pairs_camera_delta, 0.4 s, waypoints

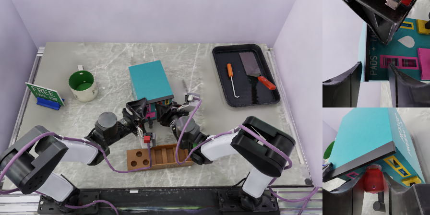R 1 -6 971, -34 -77 54, 78 9 62, 28. L -59 -5 947, 78 -45 44, 5 74 67, 39. Camera 975, 3 -50 -87

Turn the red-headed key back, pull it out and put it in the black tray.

R: position x=+2 y=-7 z=-6 rotation rx=-12.8 ry=-36.3 rz=+20.1 grip=-27 | L: position x=-4 y=+17 z=+17 rotation rx=-4.1 ry=-2.1 rz=+1.6 grip=-1
